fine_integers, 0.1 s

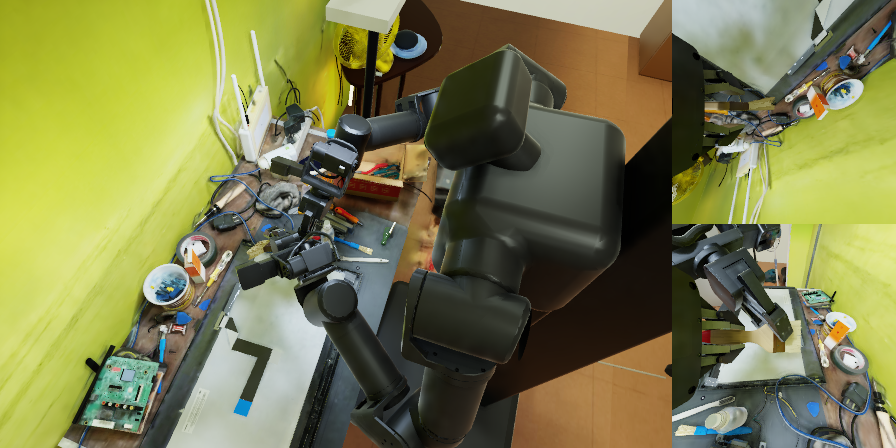R 339 41 190, 13 61 -78, 4 -79 -61, 22. L 405 69 171, 64 -35 -68, 46 -53 71, 47. Camera 95 436 1009, 20 -48 -85, -93 -37 0
33879,4095,18959,-24755,91,-1741,2199,40545,6942,17104,22110,9707,6470,4738

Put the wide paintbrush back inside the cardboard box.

33998,3960,19024,-24747,133,-1789,0,40539,7019,17187,22113,9743,6513,4800
